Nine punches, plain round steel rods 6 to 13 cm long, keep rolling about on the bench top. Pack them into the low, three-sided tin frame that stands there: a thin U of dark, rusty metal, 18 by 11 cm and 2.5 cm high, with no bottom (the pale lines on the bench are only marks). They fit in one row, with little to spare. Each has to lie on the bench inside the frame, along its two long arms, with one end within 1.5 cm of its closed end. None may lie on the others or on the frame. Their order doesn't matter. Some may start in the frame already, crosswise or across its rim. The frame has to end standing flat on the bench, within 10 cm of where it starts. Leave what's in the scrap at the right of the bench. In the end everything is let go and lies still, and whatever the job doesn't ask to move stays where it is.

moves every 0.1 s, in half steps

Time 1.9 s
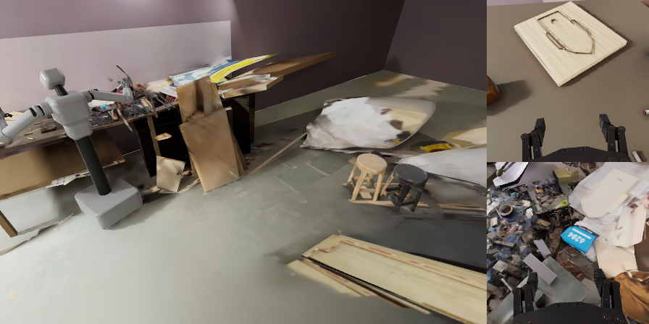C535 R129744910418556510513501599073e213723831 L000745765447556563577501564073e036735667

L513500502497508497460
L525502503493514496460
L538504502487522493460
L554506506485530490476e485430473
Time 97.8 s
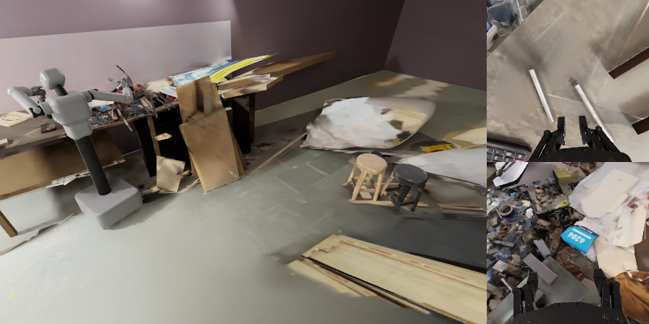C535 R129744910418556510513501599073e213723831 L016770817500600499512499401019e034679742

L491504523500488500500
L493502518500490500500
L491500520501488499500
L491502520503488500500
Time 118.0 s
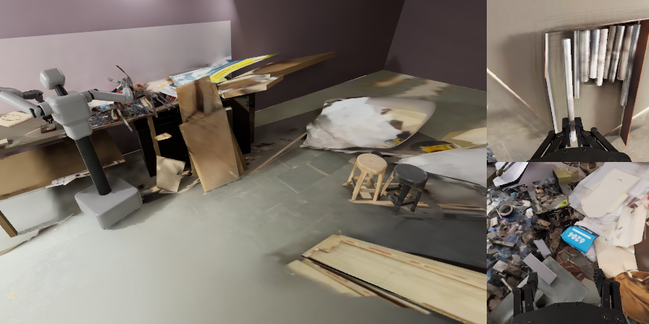C535 R129744910418556510513501599073e213723831 L033771788499600498418498443007e027670716

L507496502501510499493
hold
hold
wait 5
L499512501
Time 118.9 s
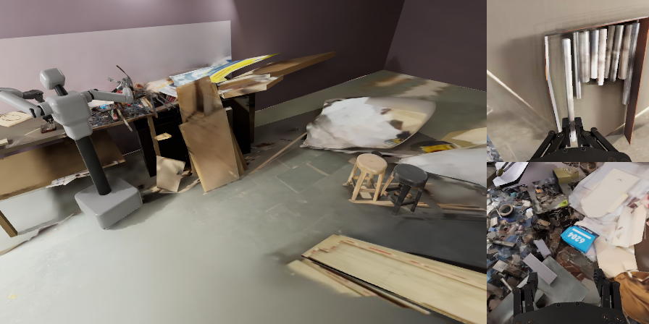C535 R129744910418556510513501599073e213723831 L034771788500600499416499446007e026671716

L499524501
L500526500
L500522500
L501518499
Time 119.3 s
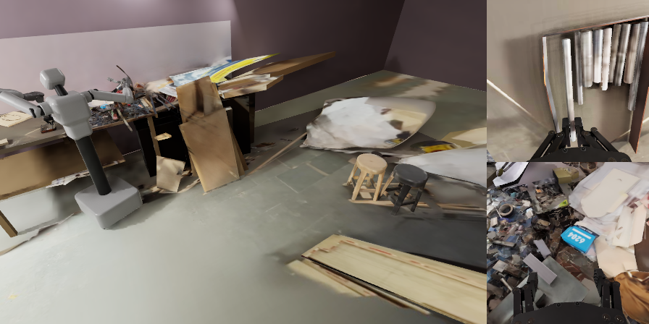C535 R129744910418556510513501599073e213723831 L034776788500600499416499446007e025673717

L500518497
L501518496
L501512496
L503510497
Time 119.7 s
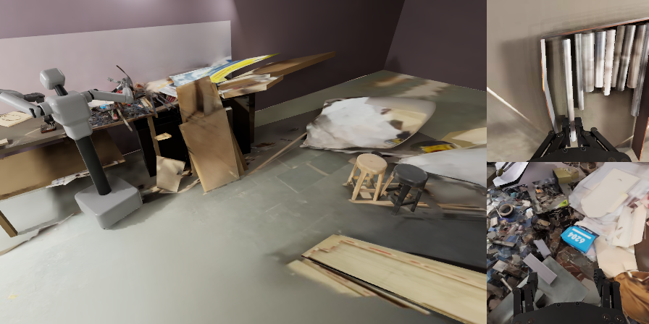C535 R129744910418556510513501599073e213723831 L034778788500600499416499446007e025674717

L501512496
L501508496e494512497
L503504497
hold
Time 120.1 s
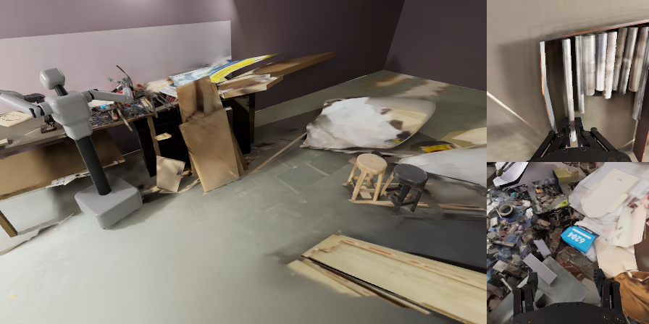C535 R129744910418556510513501599073e213723831 L034779788500600499416499446007e024676717

hold
hold
hold
L500500500500500500514
L500500500500500500508
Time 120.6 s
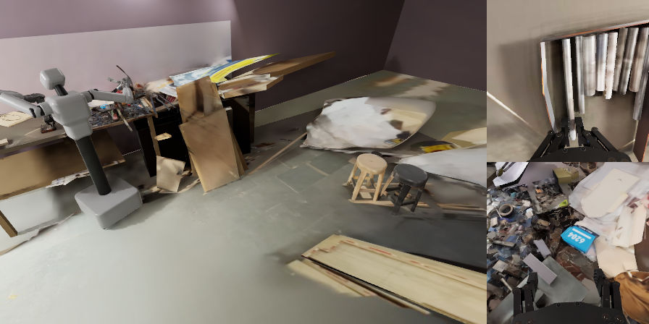C535 R129744910418556510513501599073e213723831 L034779788500600499416499445012e024676717

L500500500500500500505
hold
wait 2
L499472499
L499444499
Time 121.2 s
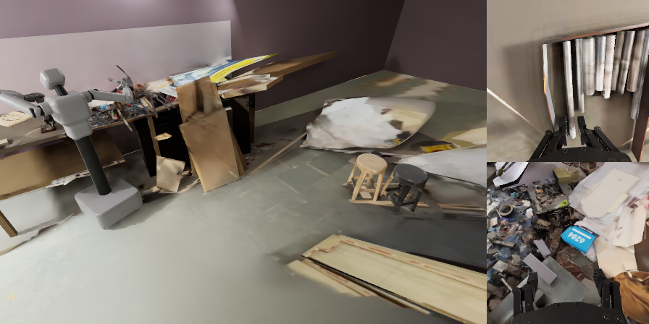C535 R129744910418556510513501599073e213723831 L035776787500600498416499445015e025674716

L491418506
L489406508
L479406515
L473414518
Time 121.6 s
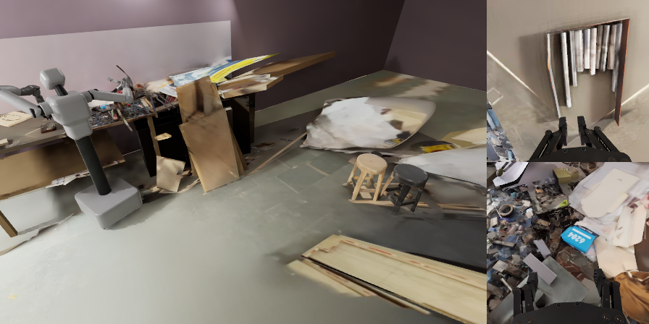C535 R129744910418556510513501599073e213723831 L033758788501600498416500446015e028666713

L474434517
L476448515
L486472508e518476504
L490490504e513482504
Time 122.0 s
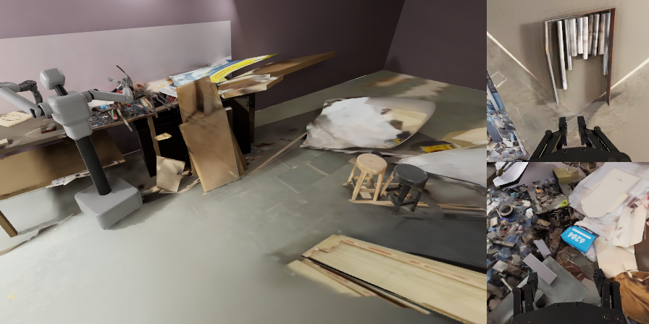C535 R129744910418556510513501599073e213723831 L030750790500600499416500446015e032661714

L494498500
L496498501
hold
hold
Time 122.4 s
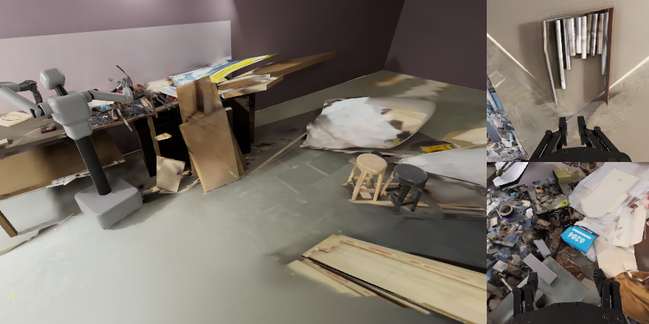C535 R129744910418556510513501599073e213723831 L030750790500600499416499445015e032660714

hold
hold
hold
hold
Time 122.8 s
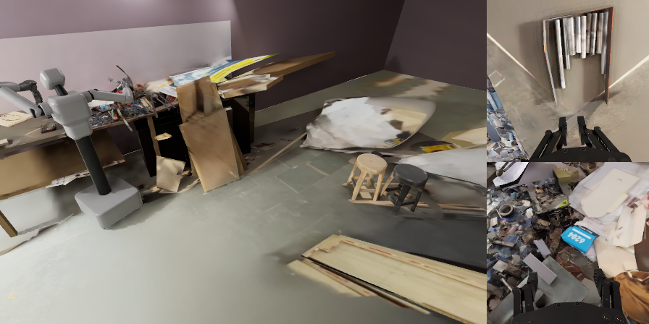C535 R129744910418556510513501599073e213723831 L029750790500600499416499445015e032660714

hold
hold
hold
hold
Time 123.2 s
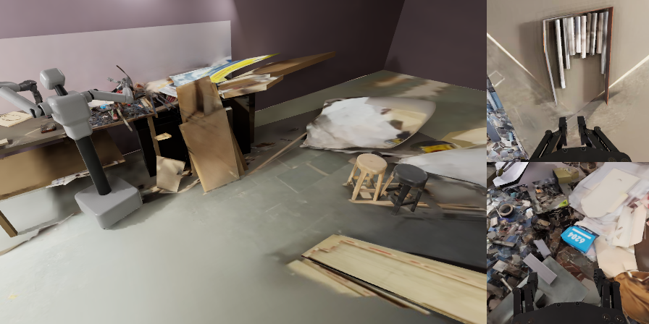C535 R129744910418556510513501599073e213723831 L029750790500600499416499445015e032660714

done
